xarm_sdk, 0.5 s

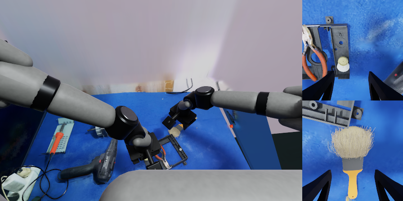R 471 -79 47, 0 0 -100, 75 66 0, 61. L 286 87 105, -2 2 -100, -42 91 2, 47. Base. Camera 62 61 643, 69 0 -73, 0 -100 0
right.set_servo_cartesian([471.3, -78.6, 46.8, -179.9, -0.1, 131.0])
right.set_gripper_position(572)
left.set_servo_cartesian([285.8, 87.5, 104.8, 178.7, -0.4, -155.4])
left.set_gripper_position(443)
base.move(0.0, 0.0, 0.0)

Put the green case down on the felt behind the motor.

right.set_servo_cartesian([472.5, -77.8, 33.7, -180.0, 0.0, 131.2])
right.set_gripper_position(585)
left.set_servo_cartesian([285.9, 87.5, 104.9, 178.7, -0.4, -155.4])
left.set_gripper_position(436)
